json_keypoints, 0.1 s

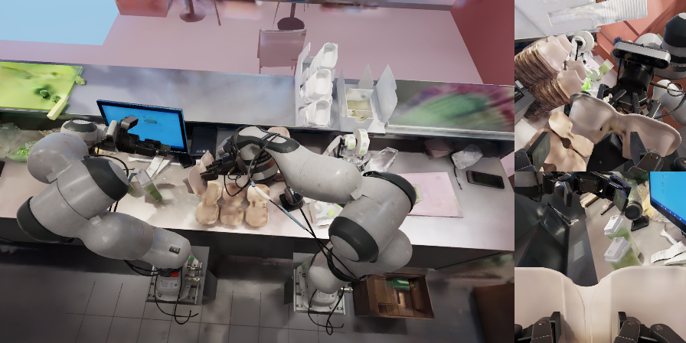R 291 201 323, -11 90 -42, 82 -16 -54, 53. L 355 329 369, 0 -96 -27, -72 -19 67, 82. Camera -180 -33 1250, 47 2 -88, 6 -100 2
{"right": {"points": [303.7, 92.7, 373.8, 260.8, 206.5, 342.8, 321.3, 194.8, 303.0]}, "left": {"points": [354.8, 444.5, 401.5, 318.2, 319.4, 403.0, 391.4, 338.6, 334.8]}}

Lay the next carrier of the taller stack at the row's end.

{"right": {"points": [311.5, 164.7, 337.1, 259.9, 254.8, 266.9, 326.1, 241.8, 239.3]}, "left": {"points": [365.2, 517.0, 462.0, 329.4, 396.1, 428.6, 401.4, 434.7, 367.6]}}
